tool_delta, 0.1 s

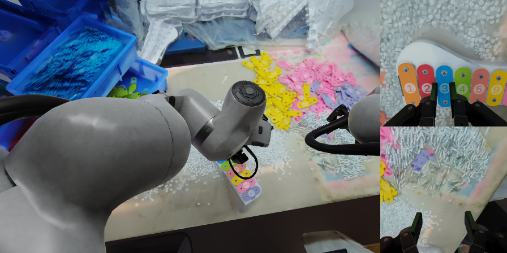R 432 647 274, 0 100 0, 56 0 -83, 70. L 120 744 270, 1 100 -1, 55 -1 -84, 23. Camera 790, 0 90 44, 100 0 0

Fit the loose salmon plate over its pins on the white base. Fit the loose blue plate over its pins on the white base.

R500500500500500500499 L498502470499499500540
